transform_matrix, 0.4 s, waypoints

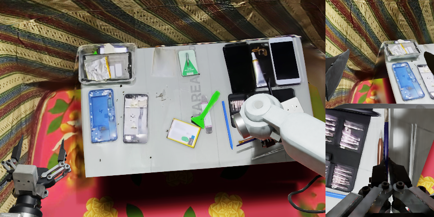R 430 -353 51, 8 -26 -96, -96 -28 0, 5. L 420 218 250, 95 -12 -27, -14 -99 -2, 92. Camera 165 -41 1209, 30 -3 -95, -8 -100 0
right matrix: 0.265 -0.961 0.078 0.430 -0.926 -0.276 -0.256 -0.353 0.268 -0.005 -0.963 0.051; gripper: 0.005
left matrix: 0.268 -0.136 0.954 0.420 -0.060 -0.990 -0.125 0.218 0.961 -0.024 -0.274 0.250; gripper: 0.092

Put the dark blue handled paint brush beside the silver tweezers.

right matrix: 0.235 -0.970 0.065 0.414 -0.937 -0.244 -0.250 -0.369 0.258 -0.002 -0.966 0.012; gripper: 0.000
